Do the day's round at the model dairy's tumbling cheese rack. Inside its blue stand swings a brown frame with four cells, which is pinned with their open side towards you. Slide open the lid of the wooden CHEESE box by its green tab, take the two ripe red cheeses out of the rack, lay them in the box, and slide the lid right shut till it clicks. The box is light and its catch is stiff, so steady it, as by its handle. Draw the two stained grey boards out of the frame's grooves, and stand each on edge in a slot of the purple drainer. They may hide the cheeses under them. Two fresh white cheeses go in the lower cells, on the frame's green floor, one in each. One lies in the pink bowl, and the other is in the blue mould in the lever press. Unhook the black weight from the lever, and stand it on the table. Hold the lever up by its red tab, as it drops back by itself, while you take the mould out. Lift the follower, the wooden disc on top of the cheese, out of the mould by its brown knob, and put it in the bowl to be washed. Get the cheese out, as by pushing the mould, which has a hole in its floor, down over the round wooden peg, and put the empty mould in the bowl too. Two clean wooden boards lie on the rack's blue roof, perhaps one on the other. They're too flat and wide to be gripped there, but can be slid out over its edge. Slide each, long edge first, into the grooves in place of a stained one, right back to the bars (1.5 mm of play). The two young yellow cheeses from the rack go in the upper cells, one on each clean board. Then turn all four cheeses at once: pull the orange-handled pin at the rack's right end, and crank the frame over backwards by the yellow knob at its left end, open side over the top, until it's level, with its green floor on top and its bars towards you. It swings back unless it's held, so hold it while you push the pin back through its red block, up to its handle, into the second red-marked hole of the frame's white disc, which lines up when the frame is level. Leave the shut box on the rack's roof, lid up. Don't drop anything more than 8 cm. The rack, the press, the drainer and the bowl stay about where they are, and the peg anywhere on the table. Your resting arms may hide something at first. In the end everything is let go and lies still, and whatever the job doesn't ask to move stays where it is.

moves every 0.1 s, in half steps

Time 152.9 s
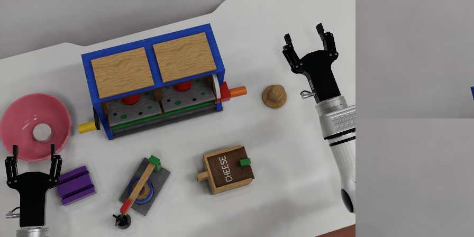C573 R563692356470487594595492530062e589652260 L434697299495492600599516507062e453653208

R502496494495492494474 L502496494492506506474
R501494490493484487474 L506494489484512510474
R512472489490472478484 L509480486467520517484e357376594
R509476478484460470500 L514472481457530522500e376350600
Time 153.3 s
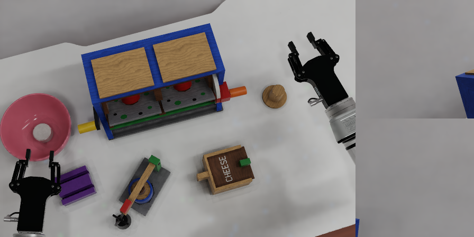C573 R561693352457497590590487542037e600643271 L436698296502503600597522497037e439644216

R504484466484456465500 L541474482451536529500e418342602
R492498453482456463500 L564480489453534529500
R474518435480454464500 L600496494454534525500
R469522432482454465500 L614504496454534525500
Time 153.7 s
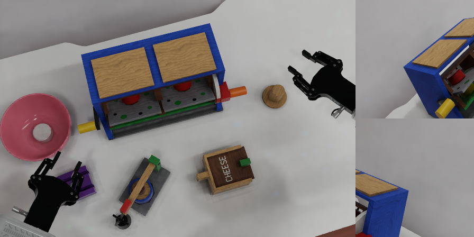C573 R558695339431527567562475574036e607621285 L454697292524544586584534459037e432611239

R463530423479454466500 L623508497454534525500
R461530423479452466500 L623508497456536528500
R461530423482452465500 L623508495454536527500
R461530425482452465500 L626510493454536527500
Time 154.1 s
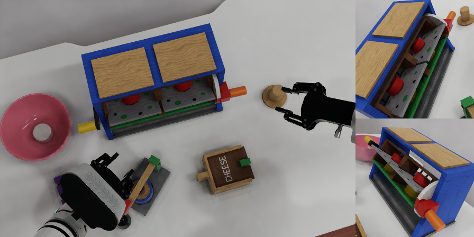C573 R551703321423554535526477594036e599608292 L478700290530576558564529429037e453588255

R459530422479454466500 L626520493456536528500
R459530422481452467500 L620532492456538528500
R461530423482454469500 L599546493461536525500
R465528430484458472500 L576556497465532525500
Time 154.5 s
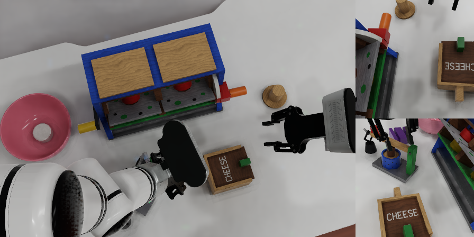C573 R544710305433574502492490599036e583599294 L503708289526594524539513409037e472578258

R472524443486466477500 L550560493471522520500
R475520454491472482500 L534556492474514515500
R483514467493480487500 L525544487480508510500
R488508477495484490500 L521530488486504506500
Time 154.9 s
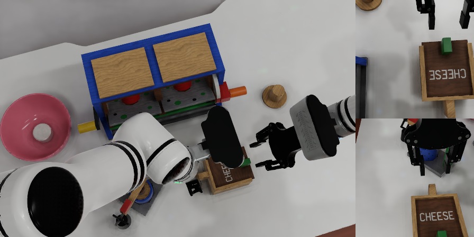C573 R540713297443581486475499597036e571598293 L510717288517598507529502404037e469593260

R497504491497492495500 L511516493492504504500
R497502497 L504506493
L501502496
hold
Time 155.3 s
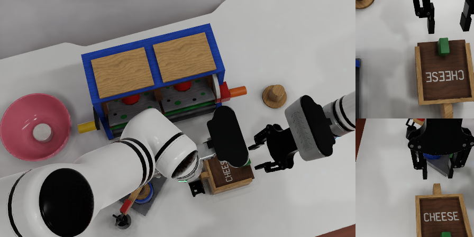C573 R540713296445582484473500596036e569598293 L511718288516599505527500404037e470596260

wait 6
R492512498 L507514504501498498500
R485522495 L513526506
R477532493501500498500 L513538504
R475536494 L512546502
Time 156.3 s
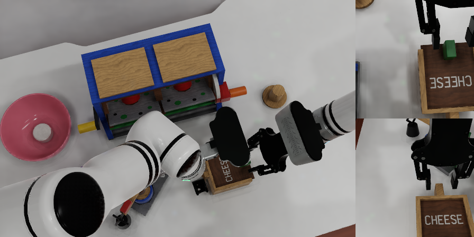C573 R537717295445582484472500596036e568601292 L512723289517598505528500404037e472601260

R481526494 L509538499
R489518494 L505526497
R494510500500500500464 L500512500500498500463
R497504501500500500464 L501504498500498500463
